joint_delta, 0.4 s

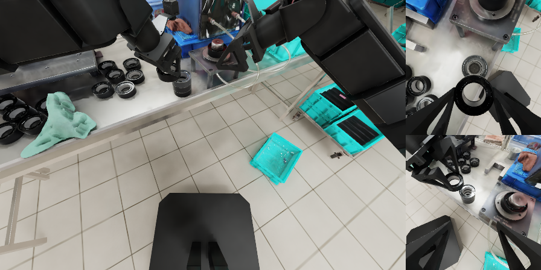R joints -63 34 53 -107 -74 3 67, 567 -37 151, 32 67 -67, 91 -42 0, 85. L joints 85 -42 -84 113 85 35 -71, 568 125 115, 33 -24 -91, -58 -81 0, 66. Torso joints 100. Base. Camera 219 27 343, 49 -1 -87, 1 -100 2

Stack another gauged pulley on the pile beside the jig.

R500500500500500500500501 L499517496477502486514488 B500500500
